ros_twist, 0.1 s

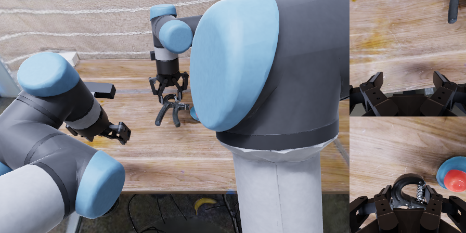R 598 60 107, -20 -5 -98, 24 -97 0, 56. L 373 227 164, 29 -4 -96, -13 -99 0, 85. Camera 14 40 632, 69 1 -73, 0 -100 -1

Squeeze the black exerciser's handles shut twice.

right_twist: {linear: {x: 0.072, y: -0.258, z: 0.009}, angular: {x: 0.00, y: 0.00, z: -0.15}}
right_gripper: {position: 0.016}
left_twist: {linear: {x: 0.000, y: 0.000, z: 0.000}, angular: {x: 0.00, y: 0.00, z: 0.00}}
left_gripper: {position: 0.085}
